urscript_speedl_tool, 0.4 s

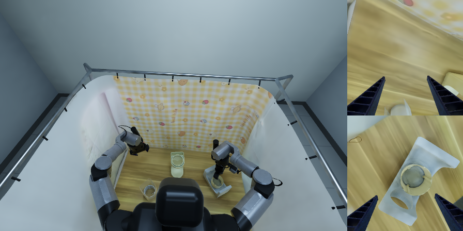R 342 1110 428, 22 97 -14, -54 0 -84, 102. L -241 1121 590, 10 98 18, 94 -15 31, 80. Camera 1278, 0 75 66, 100 -1 0

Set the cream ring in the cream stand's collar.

speedl(in_tool([-0.017, 0.042, 0.022, 0.03, 0.00, 0.01]), a=5) # right
rq_move(0) # right
speedl(in_tool([0.000, 0.000, 0.000, 0.00, 0.00, 0.00]), a=5) # left
rq_move(58) # left
